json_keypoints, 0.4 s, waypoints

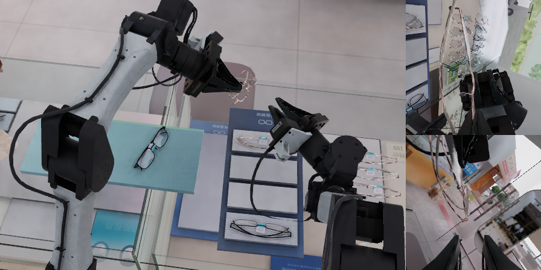R 412 -92 225, 65 75 10, 42 -47 78, 20. L 419 -1 259, 5 -86 -50, 21 -48 85, 2. Camera -155 -65 976, 52 12 -84, 22 -98 0
{"right": {"points": [333.9, -182.6, 212.1, 403.7, -82.9, 208.9, 420.4, -101.7, 240.3]}, "left": {"points": [412.7, 102.9, 319.2, 421.3, -6.3, 268.8, 416.6, 4.4, 249.7]}}

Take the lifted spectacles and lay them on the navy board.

{"right": {"points": [337.5, -181.2, 208.4, 408.7, -82.7, 205.2, 425.1, -101.4, 235.4]}, "left": {"points": [411.1, 95.6, 314.3, 418.3, -14.5, 266.0, 412.1, -5.7, 249.2]}}
